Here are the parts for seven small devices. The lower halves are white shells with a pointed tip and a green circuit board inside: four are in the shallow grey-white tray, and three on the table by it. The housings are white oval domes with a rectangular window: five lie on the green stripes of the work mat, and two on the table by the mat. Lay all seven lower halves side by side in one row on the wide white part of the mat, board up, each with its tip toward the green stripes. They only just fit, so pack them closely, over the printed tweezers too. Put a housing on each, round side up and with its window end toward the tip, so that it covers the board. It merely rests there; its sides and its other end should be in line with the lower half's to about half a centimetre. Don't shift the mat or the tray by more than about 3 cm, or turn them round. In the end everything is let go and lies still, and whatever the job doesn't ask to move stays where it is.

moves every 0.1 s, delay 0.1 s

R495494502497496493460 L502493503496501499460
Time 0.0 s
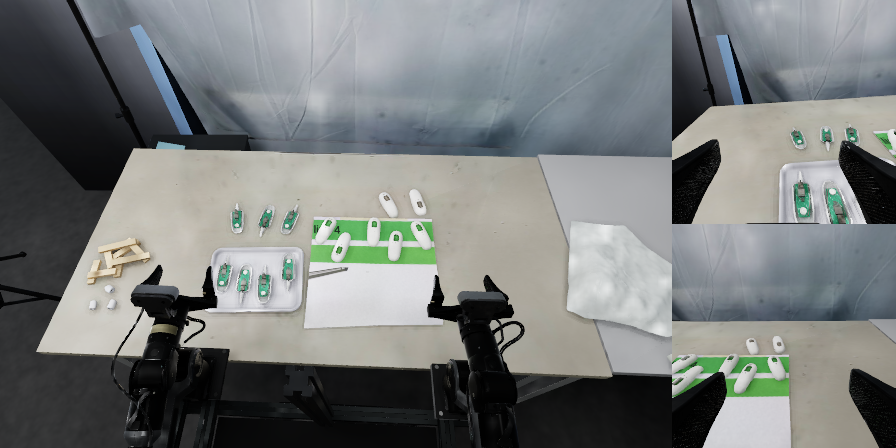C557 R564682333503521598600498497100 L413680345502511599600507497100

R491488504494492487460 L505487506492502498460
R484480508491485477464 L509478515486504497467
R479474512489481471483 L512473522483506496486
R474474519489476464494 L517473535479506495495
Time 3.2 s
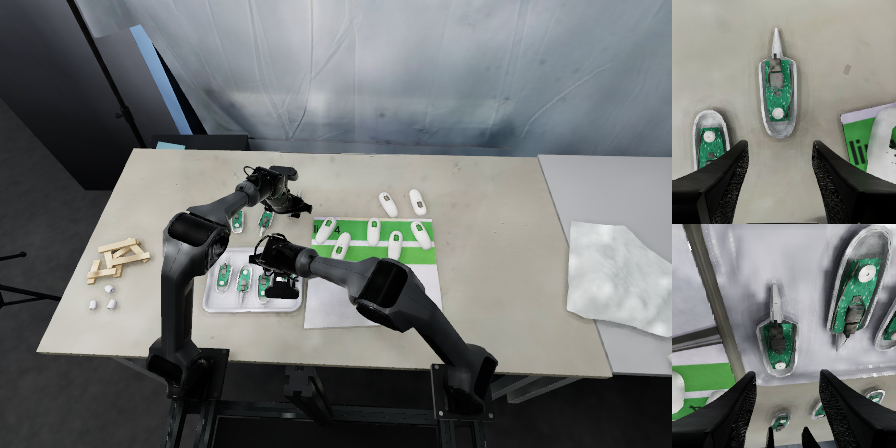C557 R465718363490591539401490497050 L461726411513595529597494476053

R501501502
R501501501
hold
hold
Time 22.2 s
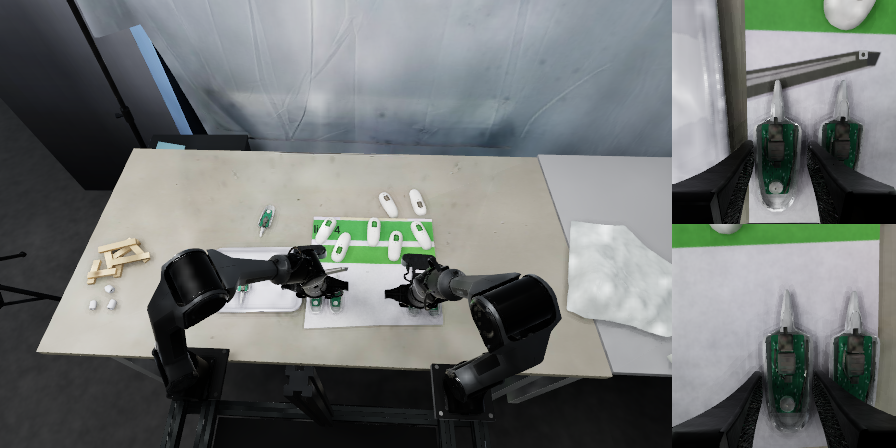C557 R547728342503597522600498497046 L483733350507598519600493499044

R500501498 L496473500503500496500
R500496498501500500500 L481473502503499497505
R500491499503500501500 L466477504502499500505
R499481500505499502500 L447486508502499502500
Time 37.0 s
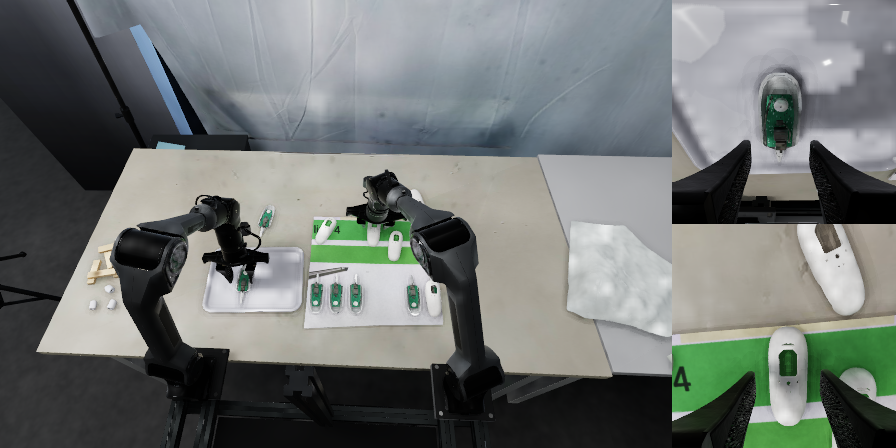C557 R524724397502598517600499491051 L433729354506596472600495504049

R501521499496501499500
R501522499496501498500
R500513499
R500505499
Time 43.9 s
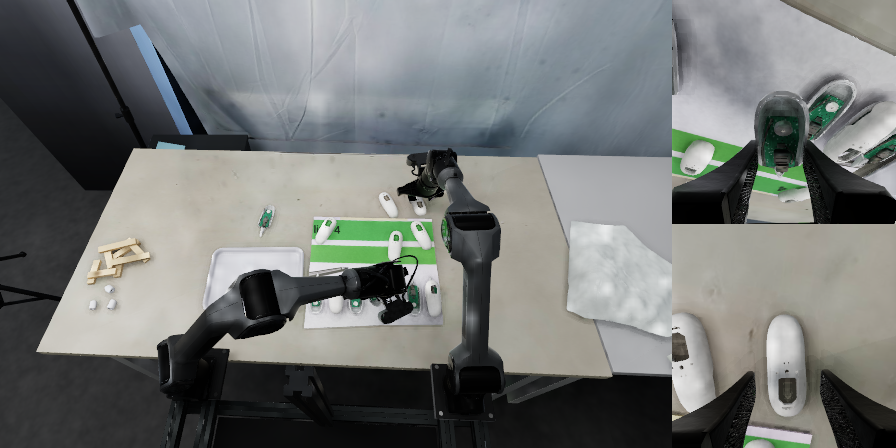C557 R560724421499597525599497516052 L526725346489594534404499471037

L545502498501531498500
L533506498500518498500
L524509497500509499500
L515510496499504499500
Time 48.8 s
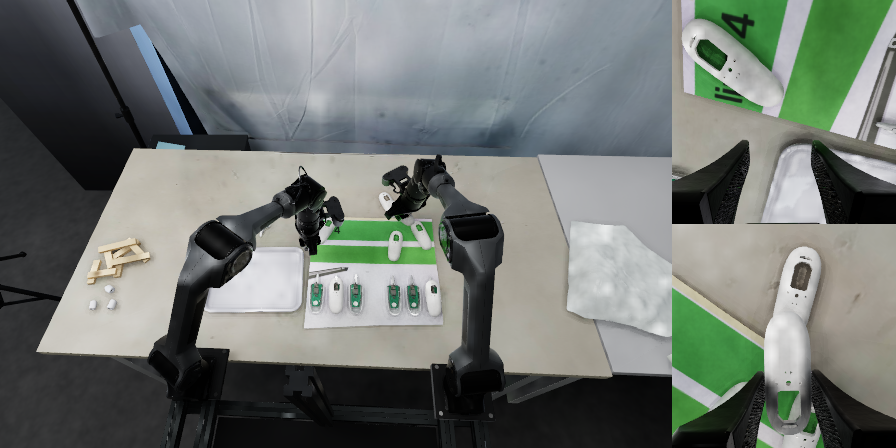C557 R540721400487598515573499569036 L474726389495600500538502408051

R432489448505448501500 L447496528499450493500
R436493451504452501500 L448497528500451494500
R441496455504455501500 L449500528500451494500
R454506466504466501500 L454506525499456496500
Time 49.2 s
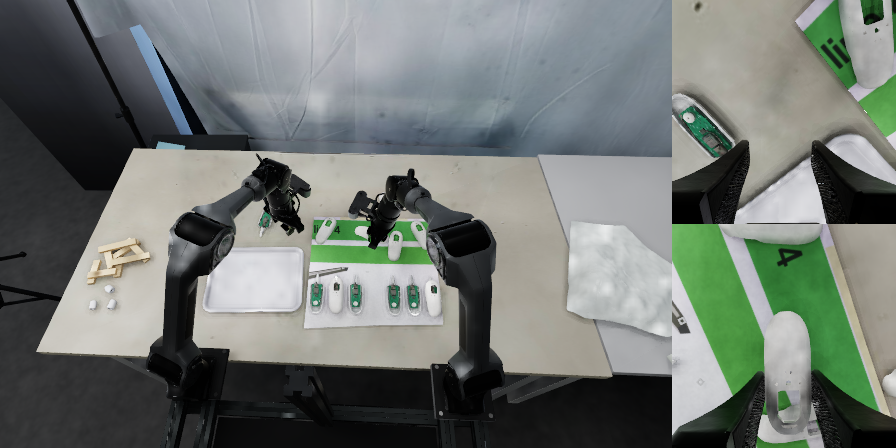C557 R519720382480598506525499597036 L456725400503600500581498441051

R465514475504474501500 L459511521497460497500
R479516489503486501500 L469513515498469498500
R487517498502493501500 L478513510498476499500
R493514503 L487509505499485499500
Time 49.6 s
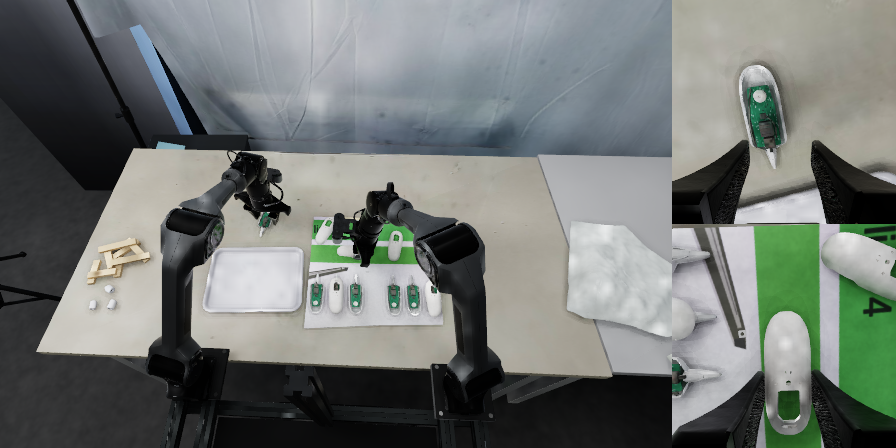C557 R512726375479598503503497600036 L443729405504600500597496475051

R495510503500499500500 L494504503500492500500
R495504503 L498501501500497500500
R495501503
R495498504
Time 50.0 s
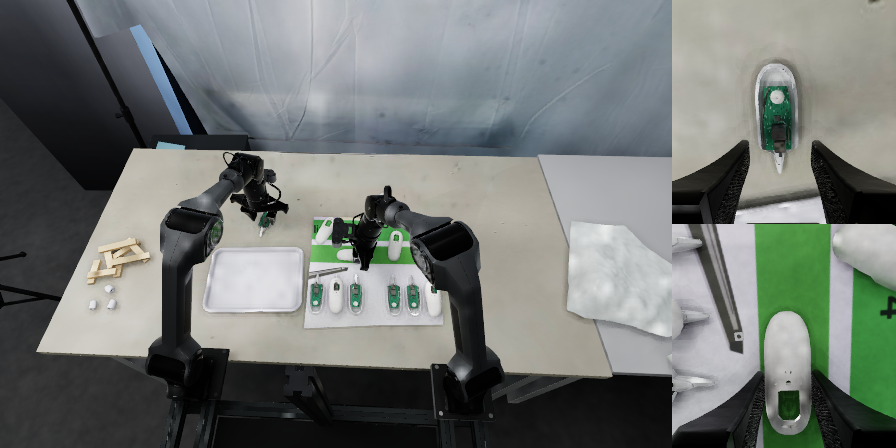C557 R512729374479598502502499600036 L442730405504600499598496480051

R495497504
R494497504
R494497504
R495497504
R497498503
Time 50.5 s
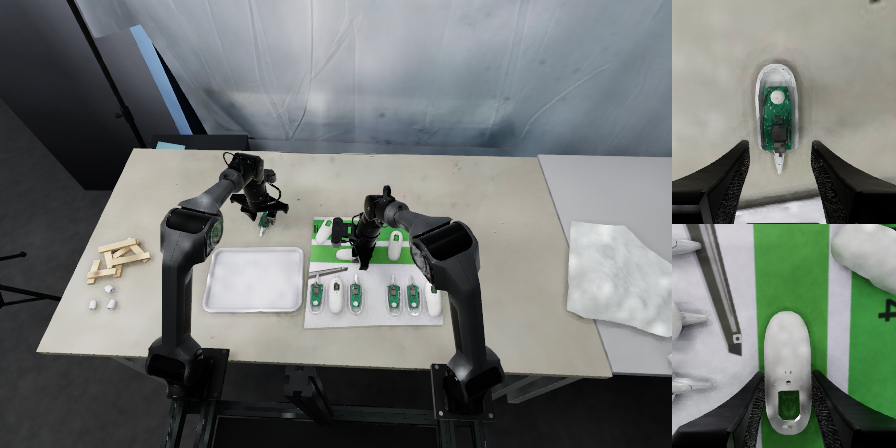C557 R511729375479598503502498600036 L442730405504600500598496481051

R499499502
hold
hold
hold
R500501500500500500514 L499508500499498500500
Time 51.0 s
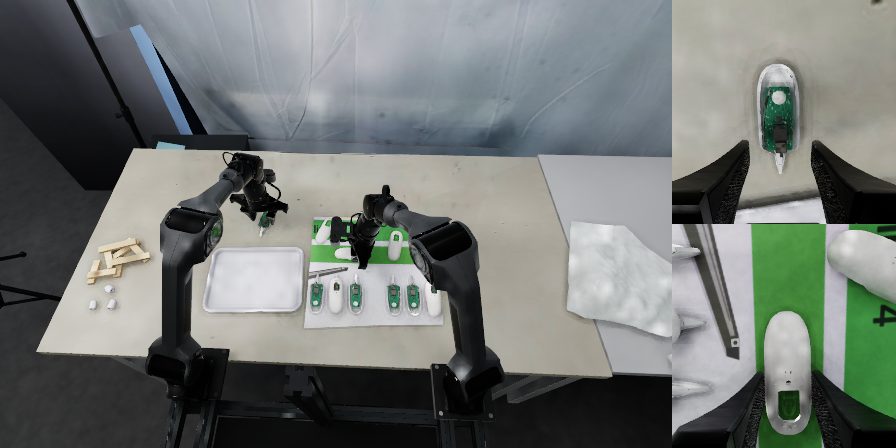C557 R511728376479598503502497600036 L442730405504600500598496481051

R500501500500500500512 L499515499497495500500
R500501500500500500507 L499519499496496500500
L500518500497498501500
R500495500501500501500 L500511500
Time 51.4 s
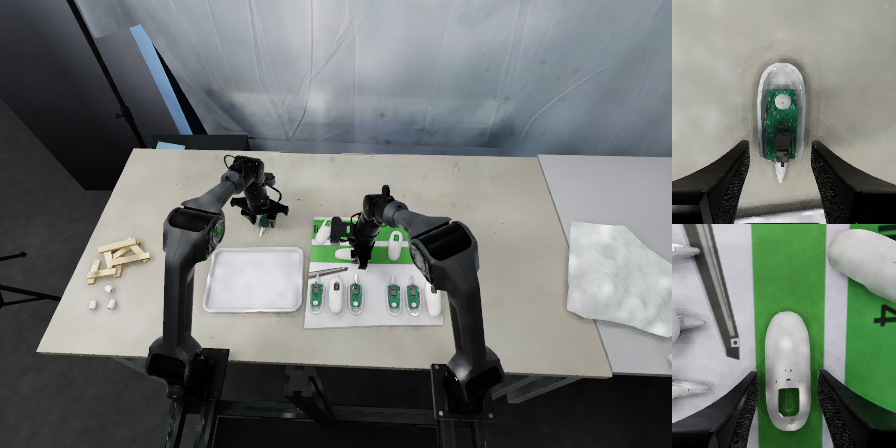C557 R511729375479598503502498600047 L441736405504600496599496485051

R500491500 L501504500
R502481501503501502500 L501500501500500500480
R504472502504501502500 L501500501500500500480
R519472507503511501505 L501499500500500500489
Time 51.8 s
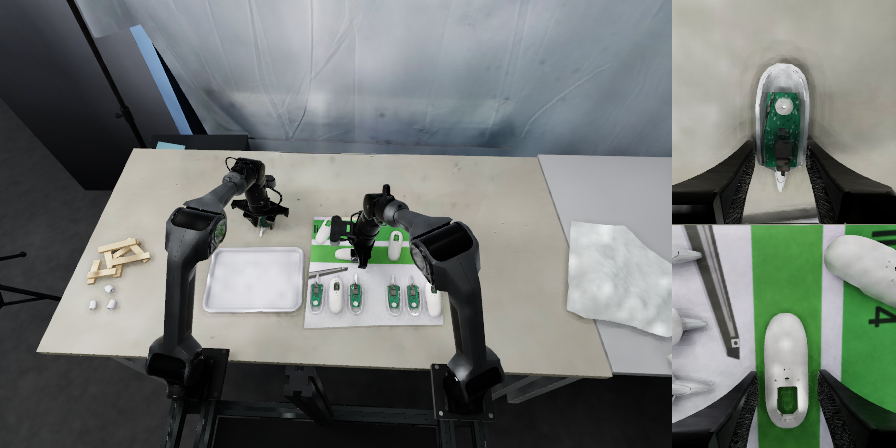C557 R510725376477597506502495600047 L441737405504600495599496486037

R534478511500522500505 L501499500501500500494
R551487515498534499500 L501494500502500500494
R561493519497541499500 L501489500502500500494
R567496521498546499500 L501479499504500499504
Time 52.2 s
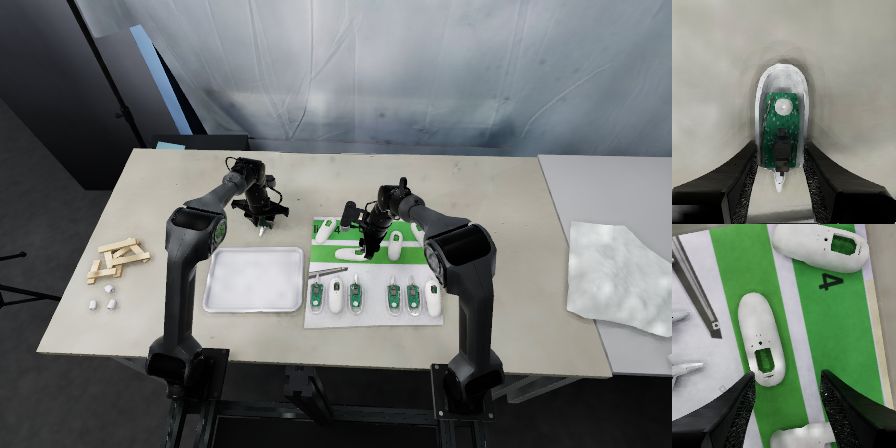C557 R523720381480597511533496594052 L441736405504600496599496486037

R568497524499548499500 L502469499505501499500
R566498524499547499500 L511466493505513499500
R565499524499546499500 L521468487505524500500
R557502520499540499500 L533477478502538501500
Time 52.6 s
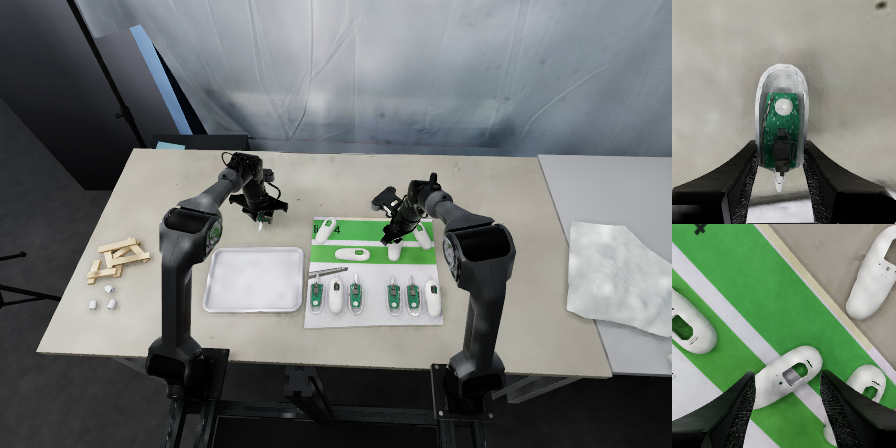C557 R543720388489598517577498564052 L443727404505600501597495478037

R549506519500536499500 L542485473501547502500
R536510514500527499500 L544491470499551503500
R528512511500521499500 L544494469499552504500
R517508507501511499500 L543495470499551504500
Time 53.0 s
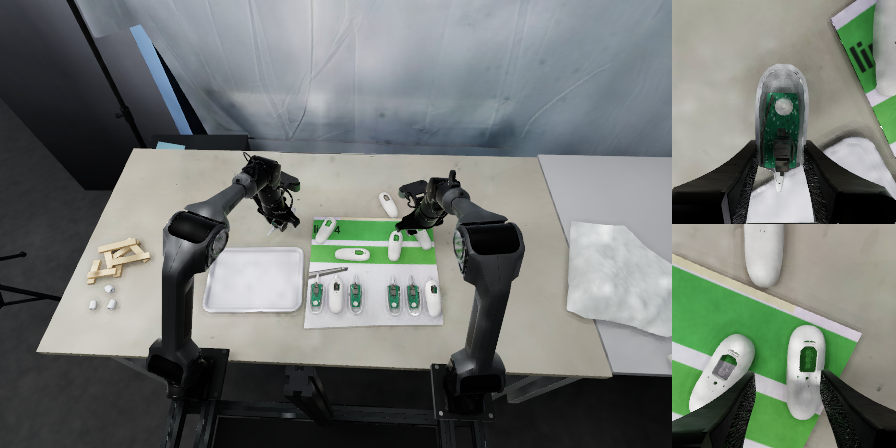C557 R556723392495598518594498533052 L460725396504600497574495433037

R510503505501505499500 L542495470500551505500
R505500503 L542495470501551505500
R504500502 L542495470501552504500
R504500502 L543495471501552504500
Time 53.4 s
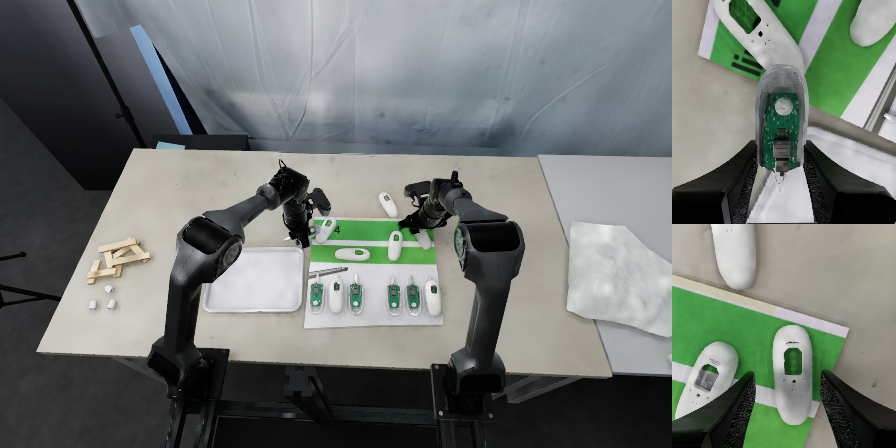C557 R557723393496598518596498529052 L476725385498600496527496404037

R504499502 L542496471501551504500
R504499502 L542495472502551503500
R503499501 L543495473502551502500
R501500501 L544495474503552502500
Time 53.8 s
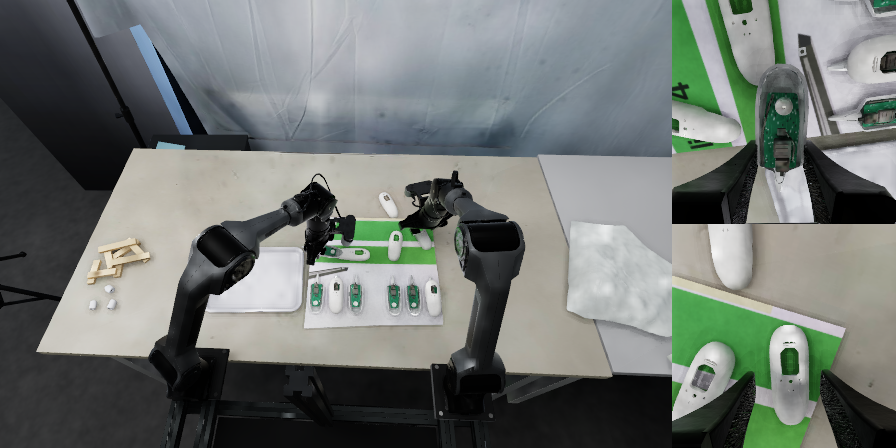C557 R558723393497598519596497529052 L491725373493600497472495404037

L546495475504552501500
L546496474504552500500
L546498474504552500500
L545500474504551500500
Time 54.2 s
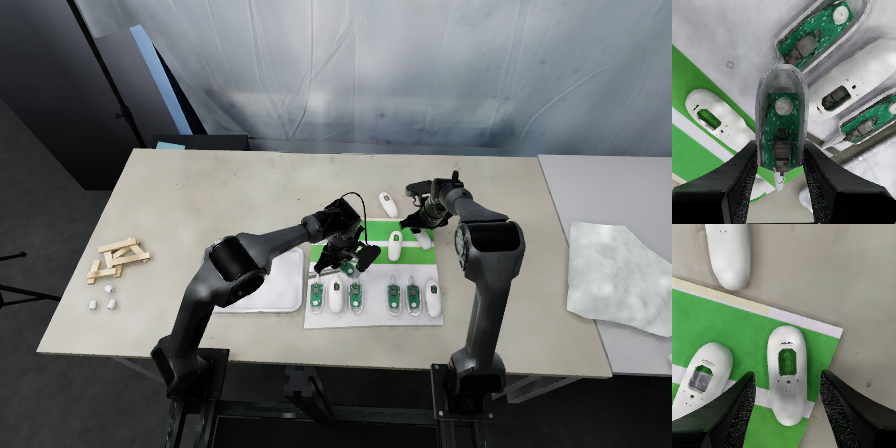C557 R558723393497598519596497529052 L507723362494600503424498435037

L545501473504551500500
L543502475503548500500
L540503476503546500500
L533511480502531501500
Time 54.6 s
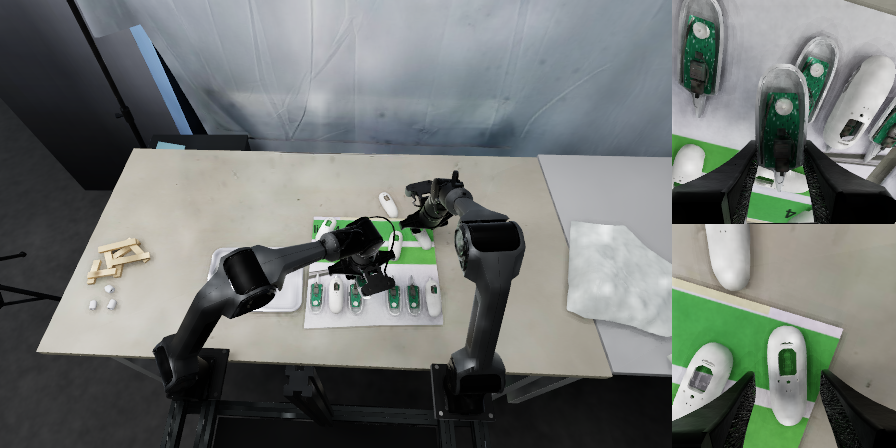C557 R558723393497598519596497529052 L520724351498600509401499483037

L527519483500518501500
L517522489499507502500
L508522494498504502500
L503515498
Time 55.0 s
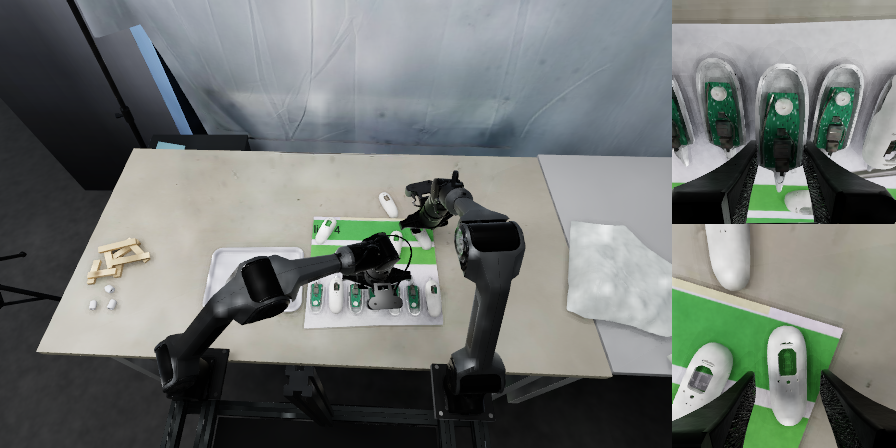C557 R558723393497598519596497529052 L526731346497600508400497498037

L502510499499502501500
L502505499
L502502499
hold
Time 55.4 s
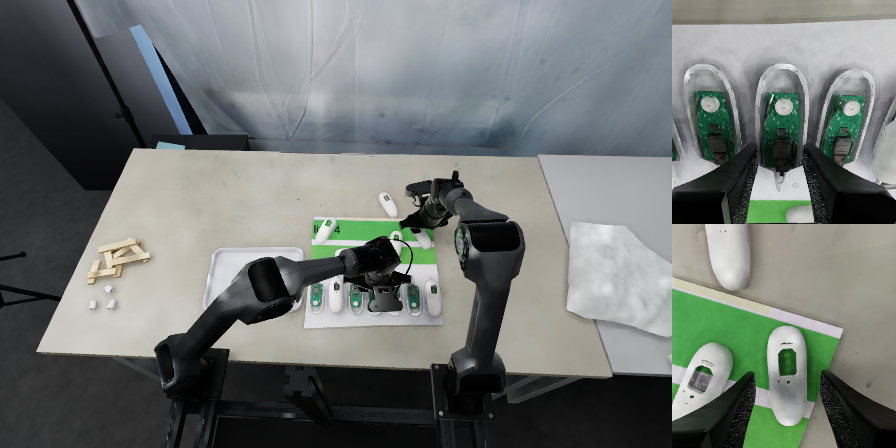C557 R558723393497598519596497529052 L526733346496600507400496498037

hold
hold
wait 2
R500508500498499500500 L501503499
R501516500497498499500 L500505499500500501500
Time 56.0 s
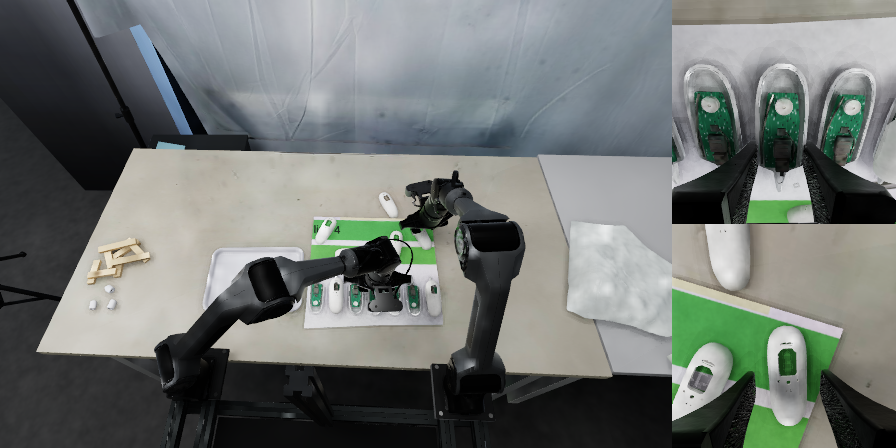C557 R558724394497598519596497529052 L526733346496600508400496499037

R501520500496498499500 L500505500
R501521499496498499500 L500503500
R500513500497498500500 L500501501500500500514
R500506500 L500500501500500500507
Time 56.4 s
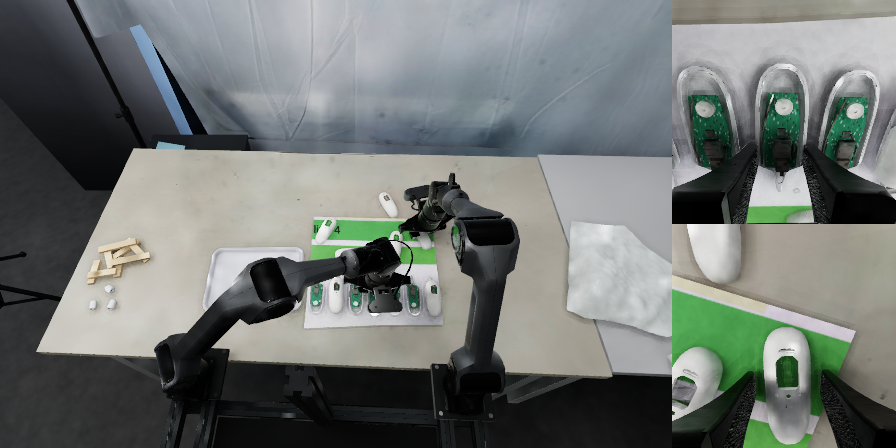C557 R558730394497599515595498530052 L526735346495600507400495499041

R500503500499499500479
R500503498499499500479
R501503497499500500488 L500497500
R501502497499500500495 L500492500501500499500
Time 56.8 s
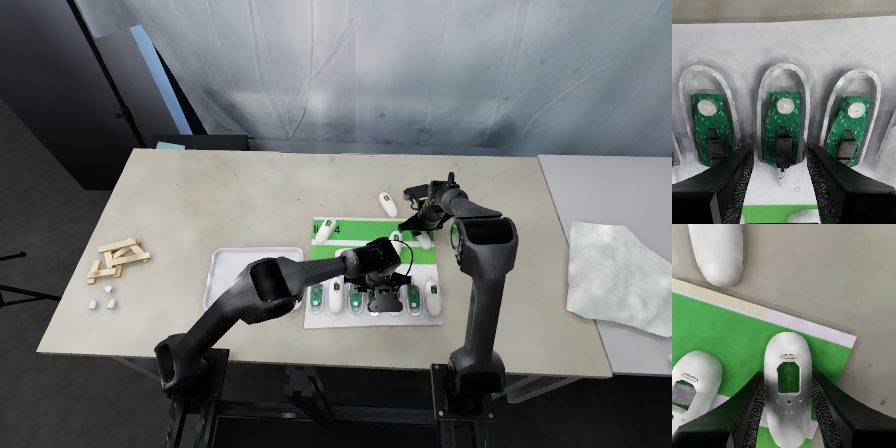C557 R558730394497599515595498531036 L526734346496600507400496499045

R501501497499500500495 L500484501501500498500
R501501497499500500495 L499476503502500497500
R501501497499500500505 L495475508500492497508
R501501497 L491478513498484498508
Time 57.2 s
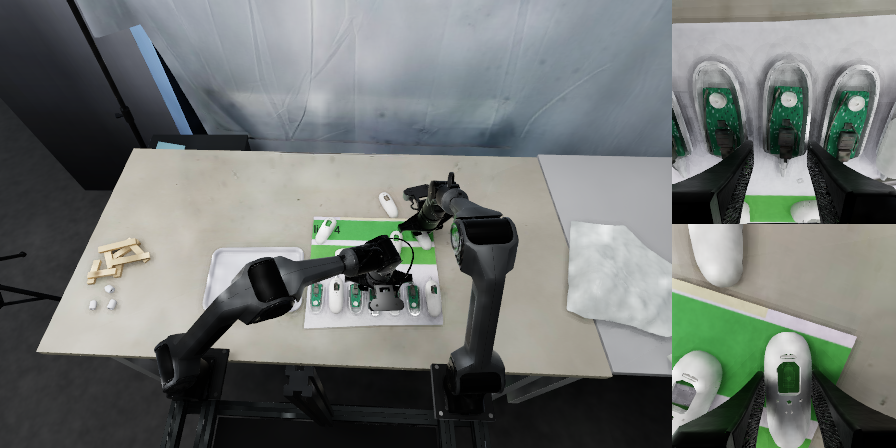C557 R558730394497599515595498531036 L527730347499600509400499499048

R501501497 L486484520495471497505
R501501497 L483487524493462495500
R501501497 L483491526492456493500
R501501498 L483493526491454493500
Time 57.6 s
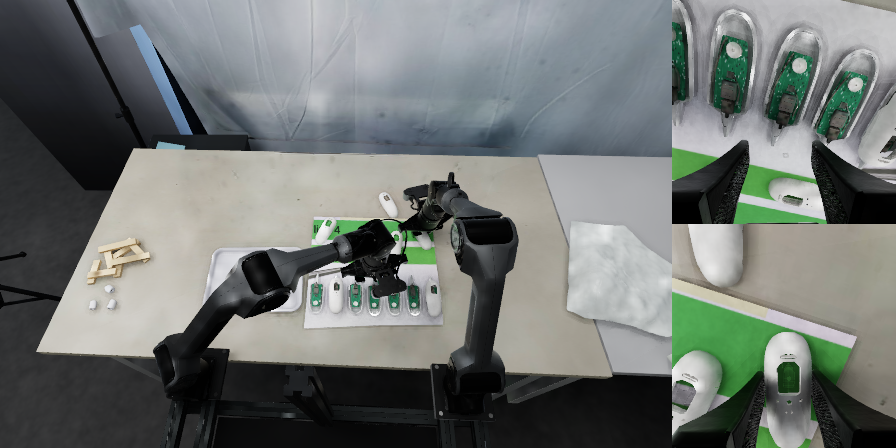C557 R558730394497599515595498531036 L524727355501600503407502464052

R501495498501500500500 L484494526491453493500
R501489498 L485496526490453493500
R500479497503500500500 L484499525490453494500
R499469497504500500500 L484502525489453495500
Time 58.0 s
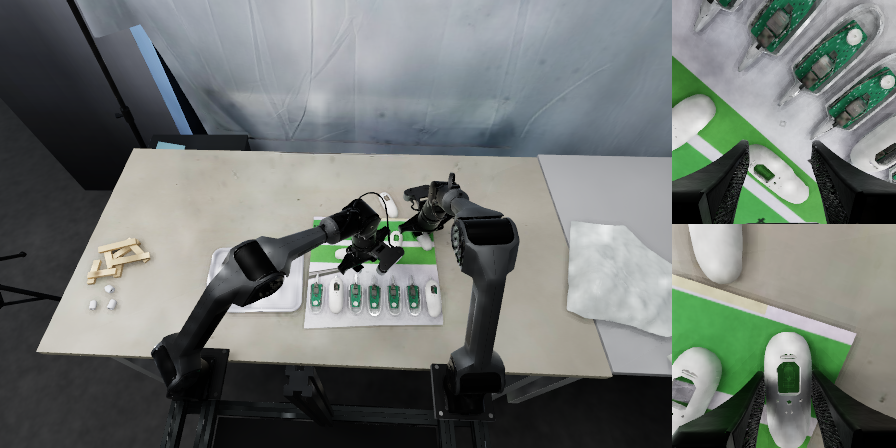C557 R558729393498599515595498531036 L521725366510600497437504422052

R495465485505504501500 L484505524490454495500
R492466472504508502500 L485506524491455494500
R488475453504512503500 L488508520494461494500
R485483443504514503500 L490510516496467494500
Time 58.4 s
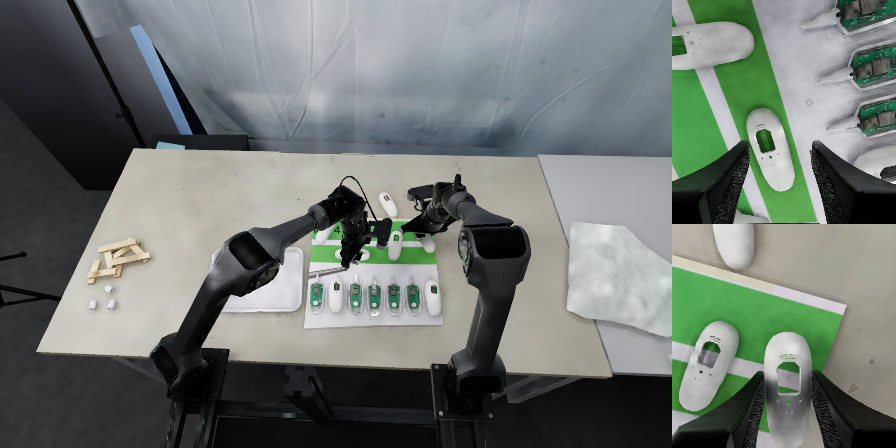C557 R557720383497599517597499524036 L516727376516598495481498402052

R482488436506517504500 L495507509498479496500
R482490433507518504500 L498502505500489497500
R482492436508518504500 L499498502500495498500
R483494441508517503500 L499497501
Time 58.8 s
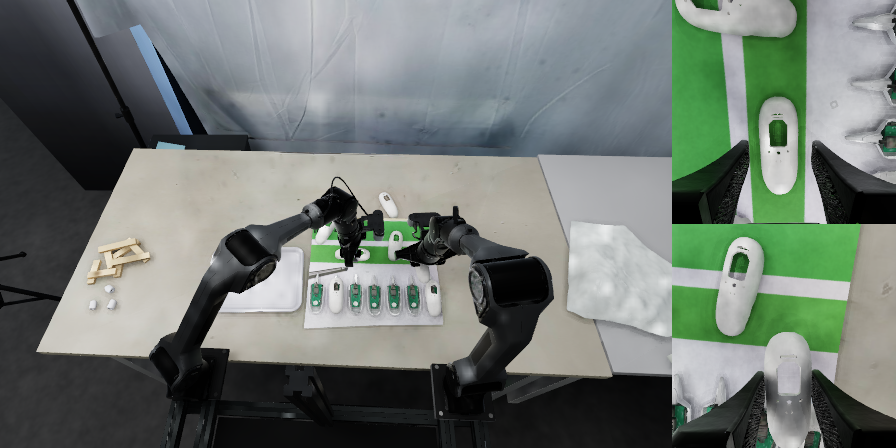C557 R552719358498598519600501505036 L514730378519598496497497400052

R487503458505512502500 L499495501
R490511472502506500500 L499495502
R493514489499502499500 L499495502
R494514499497500499500 L500496502
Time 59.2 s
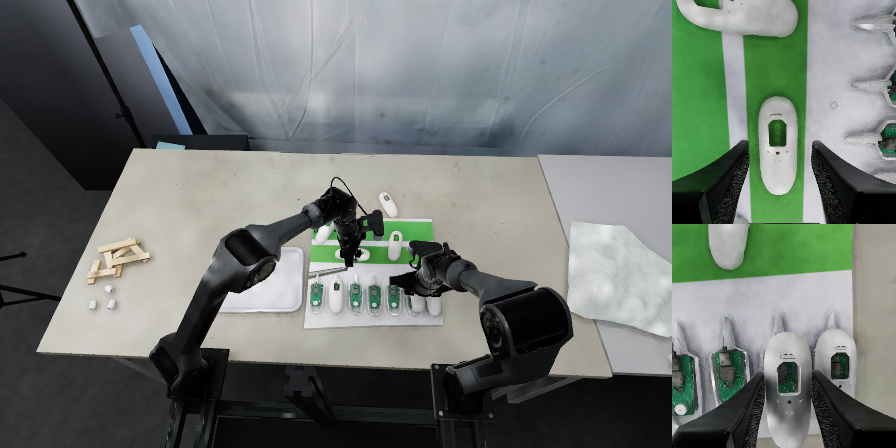C557 R549722344501598519600500494036 L514729378520598496498496400052

R495511504497500499500 L500498501
R496508506498499499500
R495502509
R495499509
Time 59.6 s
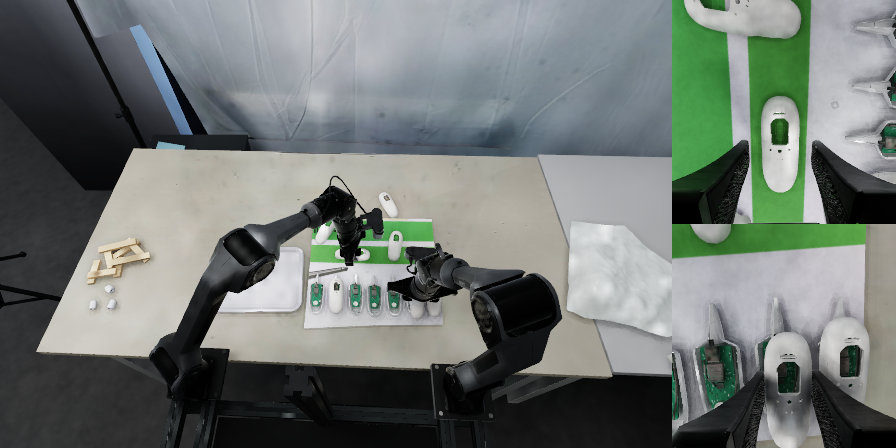C557 R549726343503599513600497494036 L514729379520598496499497400052

R495497509503499501500
R495496509503499501500
R495496509503499501500
R494496508503499501500
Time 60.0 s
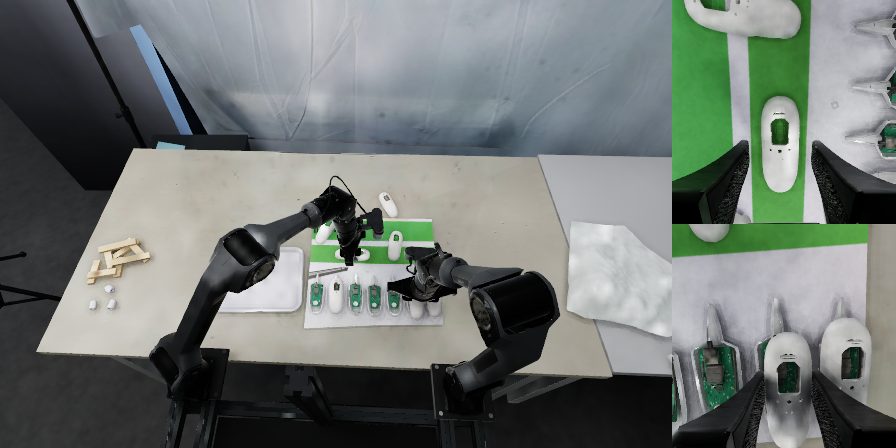C557 R549726344503599514600498494036 L514729379520598496499497400052

R495497507
R497498504
R499499502
hold
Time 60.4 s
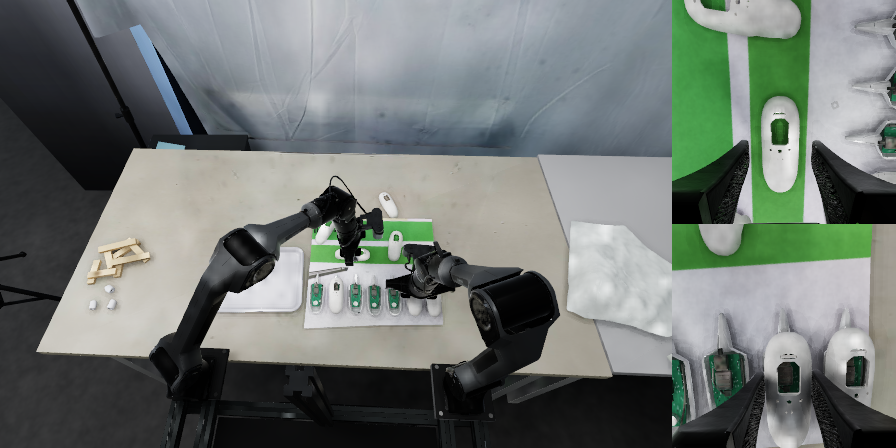C557 R548726345502599516600498495036 L514729379520598496499497400052

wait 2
R500500502 L502502501
R500500504 L504505503500499500500
R500500504 L503510503
L503516502499499502500
R501502500 L502522500498500503500
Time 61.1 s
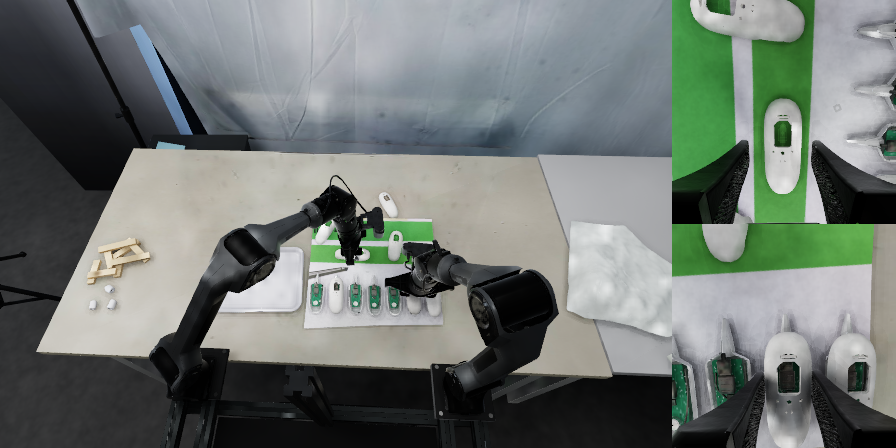C557 R547726346502599516600498495036 L515729379521598497500497400052

R501502499 L501524499497500503500
R501502499 L500518499498501502500
R501502499 L501511499
R501501499499500499514 L501506499
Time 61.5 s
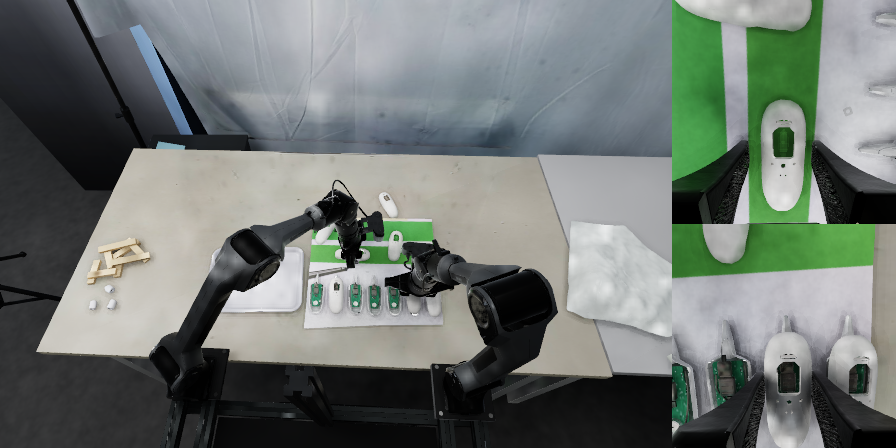C557 R547726347502599516600498495036 L514734379519598495501495400052

R501501498499500499508 L502505499
R501500498 L502504499499501501479
R501500498 L501504499499501501479
L500502499500501501489
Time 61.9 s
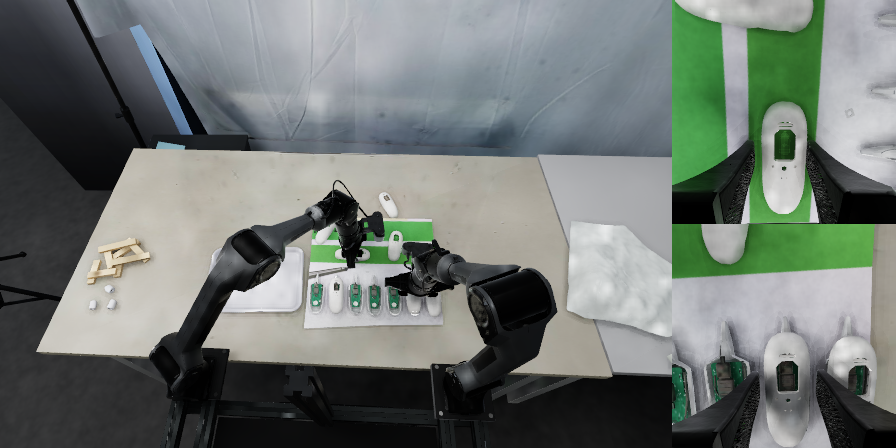C557 R547726347503599516600498495045 L515735380519598495501495400037

L499501498500501501495
L499495498500500500495
L499489499501500499495
L497479498502500499505
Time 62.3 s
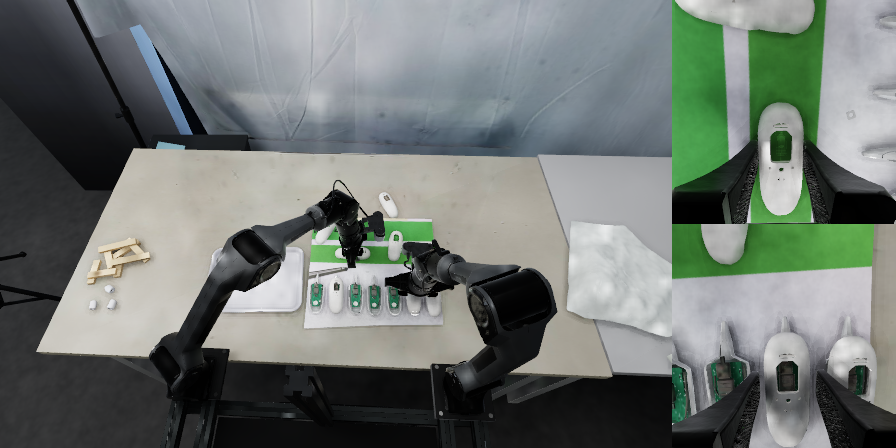C557 R547726347503599516600498495045 L515735380519598495501495400037

L497469496503500498500
R500496500502500501500 L493469490501490498500
R500491501504500502500 L487473485500479499500
R500483503506500502500 L481482478498465499500
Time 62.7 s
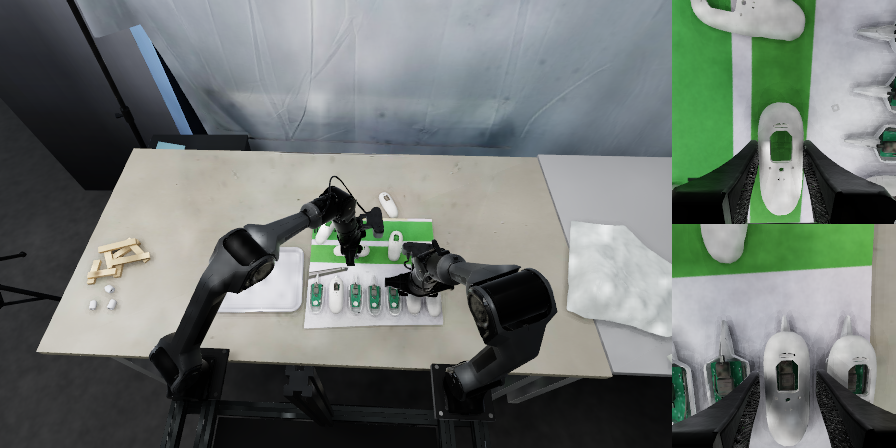C557 R547725347502598517600498495045 L512727377521598497509495401037

R499477504507500503500 L478487475498456499500
R496480517504502502508 L477491473498452499500
R493485531501503501508 L477492473499450498500
R489491548500506501505 L476493474499450497500
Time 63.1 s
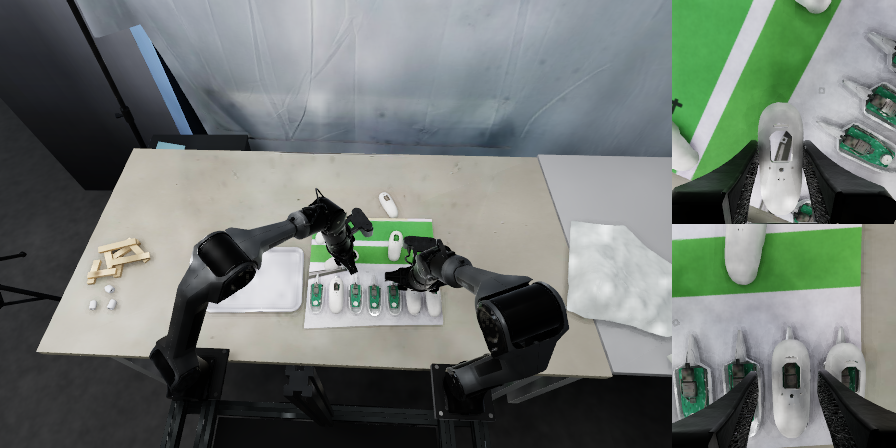C557 R546719352501597522600500495051 L502725369520598505557492418037

R487496556499508501500 L476494474500450497500
R487501558498509501500 L476494475500451496500
R488503558498509501500 L476495474501451496500
R490507550498508501500 L477496476501454496500
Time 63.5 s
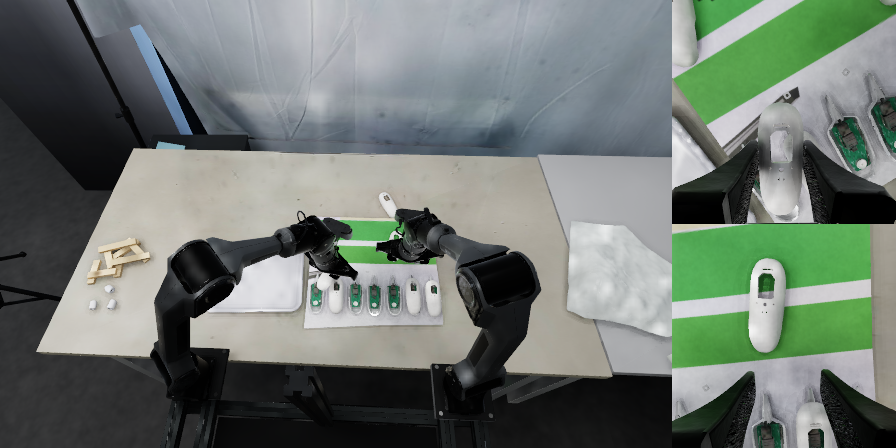C557 R541718372503598521599500488052 L492724359516598514592491461037

R492510542498507501500 L479497477502456496500
R494512530498506501500 L481505480501471498500
R497513521498505501500 L483513482501484500500
R499508511499504501500 L489516489500495502500
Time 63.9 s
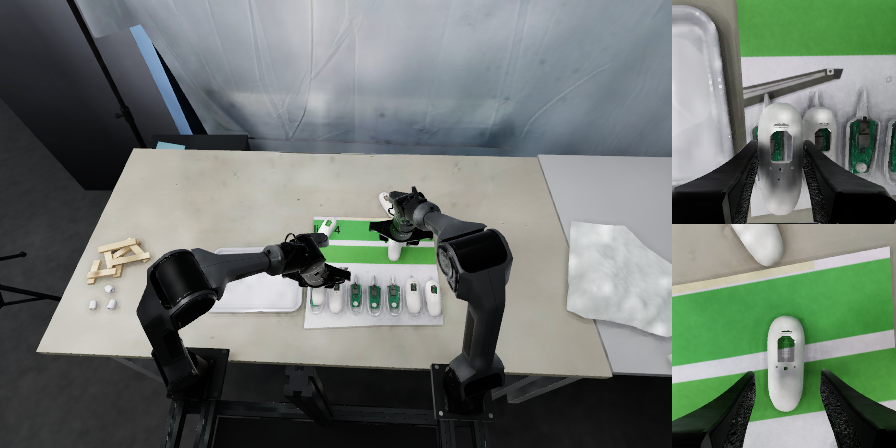C557 R539722384504598520599500483052 L483726351510598519599490498037

R501504505 L495516496499499503500
R501500502 L499512500499500503500
L498511501499500503500
L500506501
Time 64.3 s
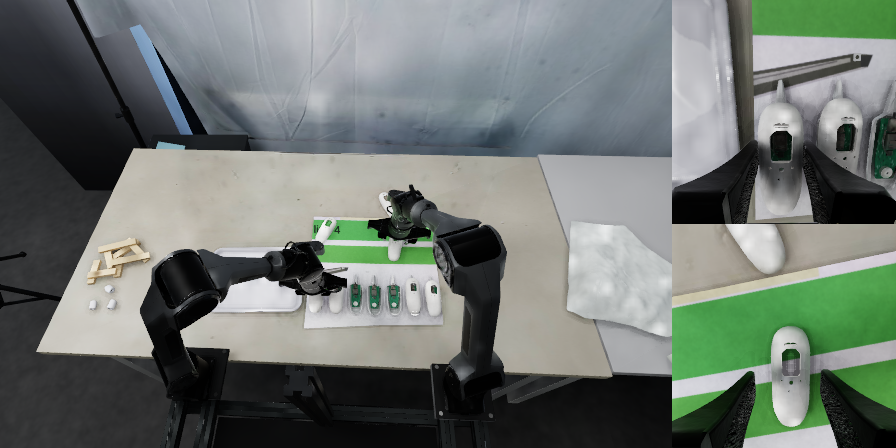C557 R539723385504598520598500482052 L481731349507598517600493499037

L501502502
L501500502
L501500502
L501500502
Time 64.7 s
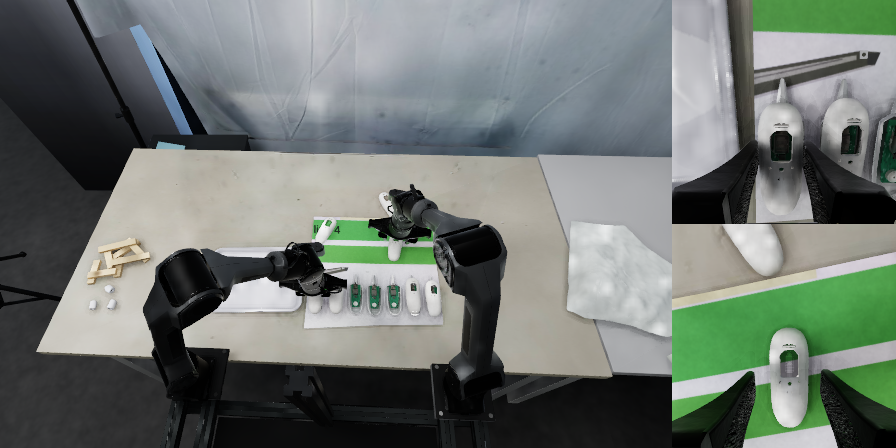C557 R539723386504598520598500481052 L481731349506598517600494500037

L501500502
hold
hold
hold
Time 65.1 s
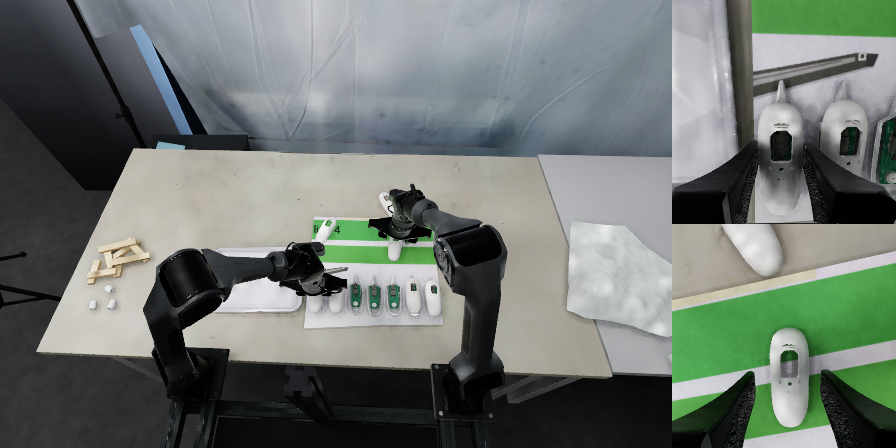C557 R539723386503598519598501480052 L482731350506598518600494499037

hold
hold
R501509499498500499500 L499499502500502500500
R501516499496499498500 L499498503
R501521498495499498500 L499499503
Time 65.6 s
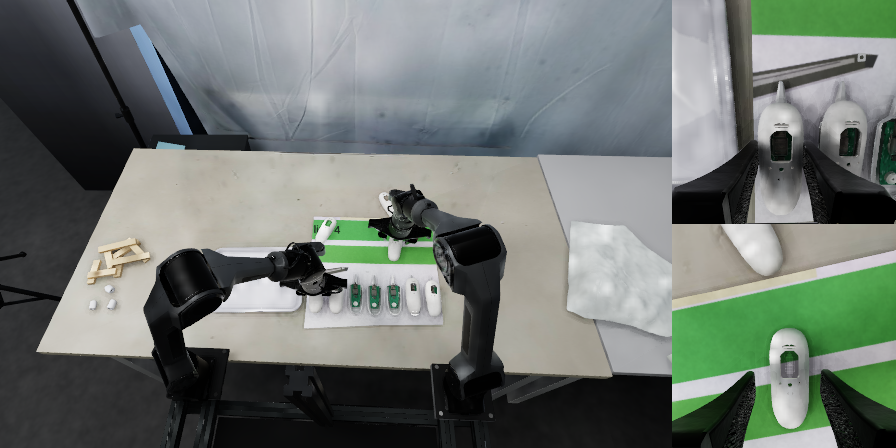C557 R539725386504598518598500480052 L482731350506598518600494499037

R501520498495499498500
R500513499 L499501501500501501500
R500506500 L499501501
R500503500500499500479 L498501501
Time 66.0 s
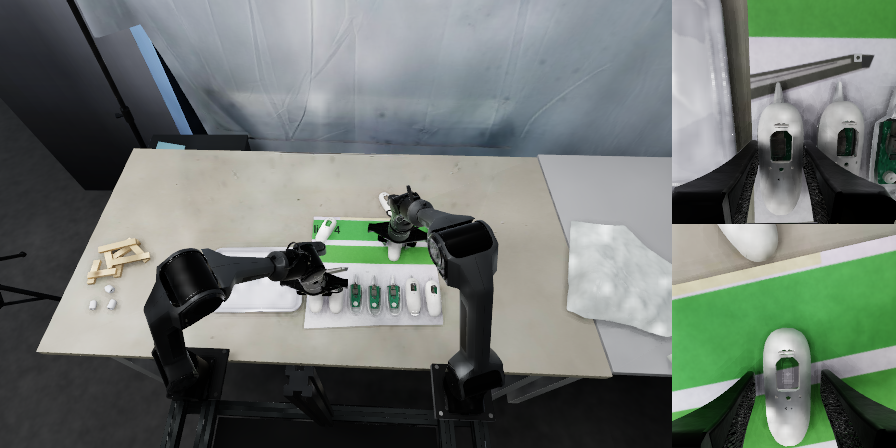C557 R539730385505599513598498480052 L482731350507598518600494498037

R500503499500499500479 L498501501
R501503498500499499488 L498500500500501501514
R501502498500499499495 L499500500500501500509
R501496498501499500495
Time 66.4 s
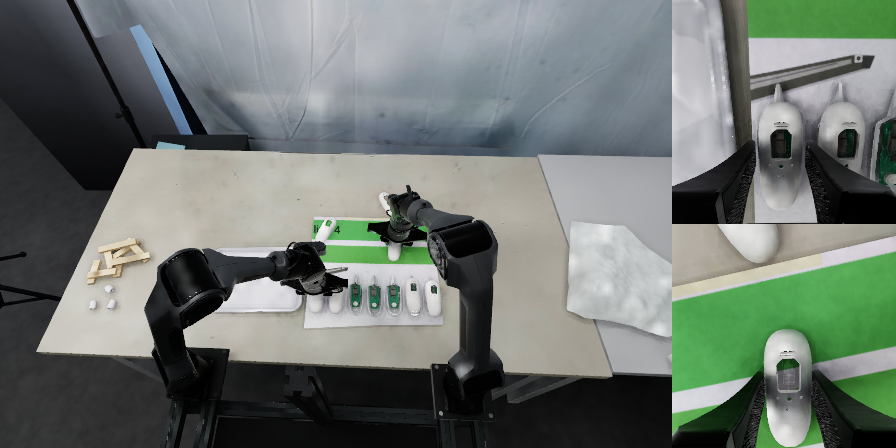C557 R539729385505599514598498480036 L482731351506598518600494497047

R500491498502499500495
R500482498503499501505 L499496500
R500473498505499501500 L499491500501500498500
R499468488505498501500 L499484503502500497500
